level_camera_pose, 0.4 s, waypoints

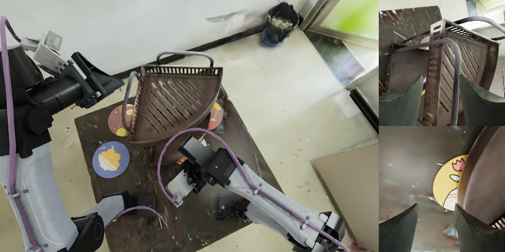R 25 701 76, -35 93 -8, -65 -19 73, 48. L -192 430 252, 40 52 76, 75 -66 5, 47. Camera 838, 0 95 32, 100 0 0
R506675269465593492435481573048 L452608313540552576575434505047

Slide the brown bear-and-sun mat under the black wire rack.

R509667268452588495455480587047 L443611318528557577569432525056
